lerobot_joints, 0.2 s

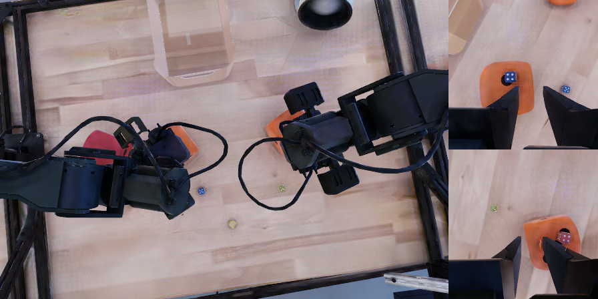R joints 12 87 61 -48 -1 -2, -61 -152 119, -6 25 -97, 97 24 0, 24. L joints -13 97 67 -42 -15 -37, -52 95 114, 19 -36 -91, -90 -43 -1, 26. Camera -97 -2 703, 9 0 -100, -14 -99 -1
{"right_j1.pos": 11.7, "right_j2.pos": 87.4, "right_j3.pos": 60.7, "right_j4.pos": -48.4, "right_j5.pos": -0.6, "right_j6.pos": -2.3, "right_grip.pos": 31, "left_j1.pos": -12.7, "left_j2.pos": 96.9, "left_j3.pos": 67.0, "left_j4.pos": -42.0, "left_j5.pos": -15.0, "left_j6.pos": -37.3, "left_grip.pos": 32}

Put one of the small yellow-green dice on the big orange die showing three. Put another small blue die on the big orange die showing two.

{"right_j1.pos": 19.2, "right_j2.pos": 95.2, "right_j3.pos": 62.6, "right_j4.pos": -42.6, "right_j5.pos": -1.6, "right_j6.pos": -6.1, "right_grip.pos": 42, "left_j1.pos": -26.0, "left_j2.pos": 99.5, "left_j3.pos": 59.7, "left_j4.pos": -28.3, "left_j5.pos": -26.3, "left_j6.pos": -47.4, "left_grip.pos": 43}
